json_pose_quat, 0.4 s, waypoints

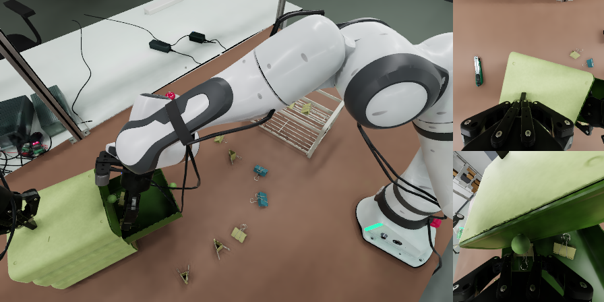R 501 44 119, -17 62 -77, 82 -34 -46, 41. L 582 196 234, 0 -1 -100, -1 -100 1, 0. Camera 153 3 780, 40 -39 -83, -70 -72 0
{"right": {"position": [0.501, 0.044, 0.119], "rotation": [0.331, -0.814, -0.469, -0.085], "gripper": 0.041}, "left": {"position": [0.582, 0.196, 0.234], "rotation": [0.003, 1.000, -0.005, -0.001], "gripper": 0.000}}

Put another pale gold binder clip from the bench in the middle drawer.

{"right": {"position": [0.502, 0.045, 0.118], "rotation": [0.330, -0.815, -0.468, -0.085], "gripper": 0.054}, "left": {"position": [0.582, 0.196, 0.225], "rotation": [0.004, 1.000, -0.005, -0.003]}}
